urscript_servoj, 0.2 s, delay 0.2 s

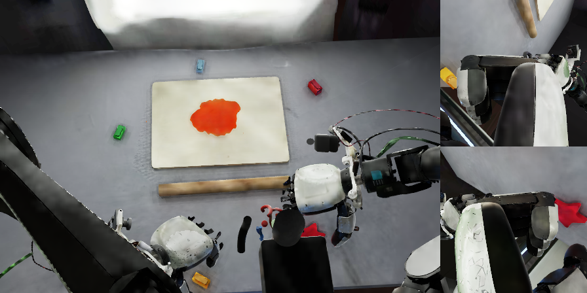R joints -58 -54 46 -58 42 -25, 185 -105 46, -75 24 -62, -32 -95 3, 72, tips 40 122 71, 42 26 79, 27 74 5, 42 71 -8, 54 69 -23. L joints 94 -56 20 -7 -68 90, 109 117 50, -24 -20 -95, 82 -56 -8, 59, tips 1 -112 82, -1 -27 83, 20 -69 19, 39 -66 14, 58 -65 9. Camera -102 93 1013, 45 -3 -89, -7 -100 0
servoj([-1.0159, -0.9361, 0.7951, -1.0165, 0.7276, -0.4390]) # right
rq_move(60) # right
set_thumb([0.040, 0.122, 0.071]) # right
set_index([0.042, 0.026, 0.079]) # right
set_middle([0.027, 0.074, 0.005]) # right
set_ring([0.042, 0.071, -0.008]) # right
set_little([0.054, 0.069, -0.023]) # right
servoj([1.6330, -0.9759, 0.3575, -0.1145, -1.1866, 1.5641]) # left
rq_move(100) # left
set_thumb([0.001, -0.112, 0.082]) # left
set_index([-0.001, -0.027, 0.083]) # left
set_middle([0.020, -0.069, 0.019]) # left
set_ring([0.039, -0.066, 0.014]) # left
set_little([0.058, -0.065, 0.009]) # left

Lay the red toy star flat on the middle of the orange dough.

servoj([-1.0785, -1.0083, 0.8323, -0.9483, 0.7267, -0.5281]) # right
rq_move(28) # right
set_thumb([0.039, 0.125, 0.071]) # right
set_index([0.042, 0.024, 0.080]) # right
servoj([1.6320, -0.9743, 0.3502, -0.1070, -1.2049, 1.5703]) # left
rq_move(84) # left
set_index([-0.001, -0.028, 0.083]) # left
